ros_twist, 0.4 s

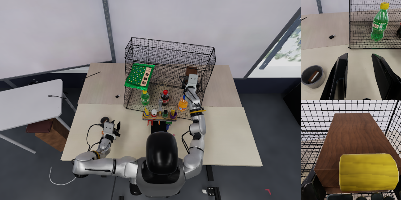R 524 -205 234, 93 -18 -33, -19 -98 0, 66. L 270 240 160, 95 -20 -24, -21 -98 -1, 30. Camera -150 38 1027, 55 1 -83, 0 -100 -1

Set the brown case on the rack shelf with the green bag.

right_twist: {linear: {x: -0.002, y: -0.002, z: -0.029}, angular: {x: 0.00, y: 0.00, z: 0.00}}
right_gripper: {position: 0.026}
left_twist: {linear: {x: 0.000, y: 0.000, z: 0.000}, angular: {x: 0.00, y: 0.00, z: 0.00}}
left_gripper: {position: 0.031}
